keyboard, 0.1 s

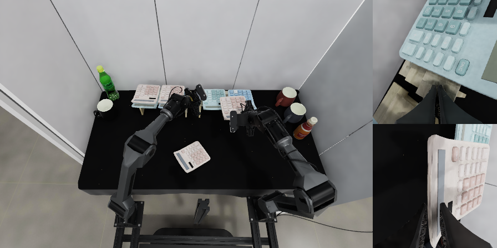R 240 759 468, -10 83 54, -7 -55 83, 14. L 56 853 624, 43 74 53, 43 35 -83, 0. Camera 985, -1 87 50, 100 1 0

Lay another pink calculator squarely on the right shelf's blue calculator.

R> d6 f1 w12 e1 x14
